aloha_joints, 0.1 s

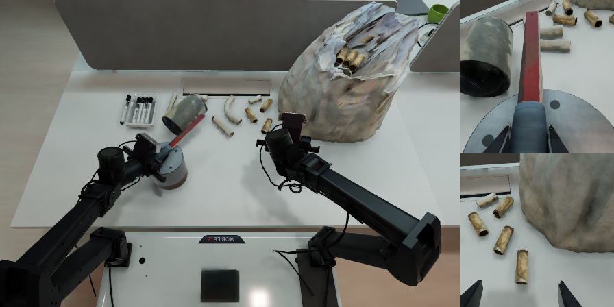R joints 41 63 47 -24 44 28, 311 -201 193, 85 -18 -49, -18 -98 4, 54. L joints -10 48 20 3 24 16, 280 183 133, 72 -55 -41, -62 -78 -4, 26. Camera -158 -18 879, 51 -1 -86, 0 -100 1
[-0.172, 0.846, 0.357, 0.044, 0.427, 0.276, 0.30, 0.711, 1.101, 0.818, -0.411, 0.769, 0.491, 0.61]

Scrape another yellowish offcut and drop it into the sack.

[-0.178, 0.849, 0.351, 0.003, 0.442, 0.271, 0.00, 0.660, 1.230, 0.644, -0.080, 0.714, 0.474, 0.62]
